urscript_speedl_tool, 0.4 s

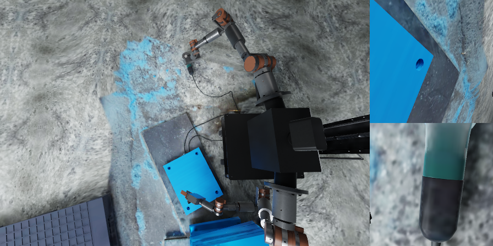R 53 1347 891, -14 94 31, 92 1 39, 72. L 7 1279 -278, -77 56 30, -52 -83 20, 67. Camera 1497, 0 98 21, 100 0 0

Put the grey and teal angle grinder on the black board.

speedl(in_tool([0.027, 0.013, 0.008, -0.01, 0.00, 0.05]), a=5) # right
rq_move(0) # right
speedl(in_tool([0.000, 0.000, 0.000, 0.00, 0.00, 0.00]), a=5) # left
rq_move(23) # left
